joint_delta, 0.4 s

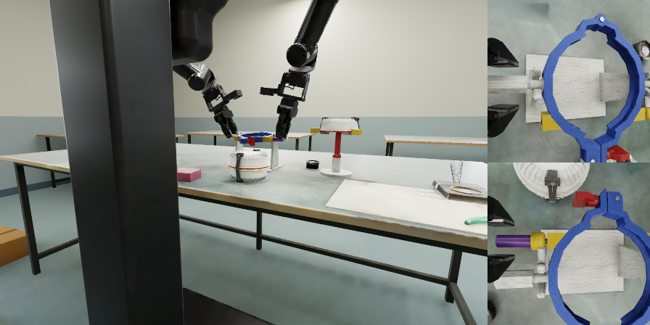R joints 72 -159 -31 -96 -76 18 21, 447 -125 150, 1 23 -97, 100 -3 0, 33. L joints 94 141 59 -84 47 16 -35, 500 137 140, 6 -43 -90, -100 2 -8, 44. Camera -479 -451 212, 87 47 -18, 47 -88 0

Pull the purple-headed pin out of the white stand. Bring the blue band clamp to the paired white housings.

R514495499511504495498499 L510510502514500495503500
